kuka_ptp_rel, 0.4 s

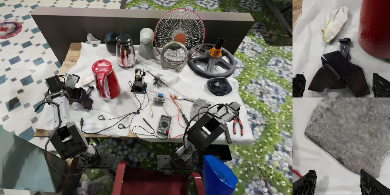R joints -51 95 65 -51 -21 -65, 252 -442 88, 37 12 -92, 26 -96 -2, 51. L joints 30 81 67 -31 22 38, 373 373 222, 76 -1 -65, -20 -96 -22, 78. Camera -183 -42 996, 54 -1 -84, 1 -100 2

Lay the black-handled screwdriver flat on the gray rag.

R: PTP_REL {A1 18.31, A2 -4.86, A3 -4.63, A4 -1.48, A5 6.60, A6 9.81}
R: GRIP(40.1)
L: PTP_REL {A1 -23.70, A2 -15.67, A3 -9.85, A4 -0.97, A5 -20.81, A6 -27.19}
L: GRIP(71.0)
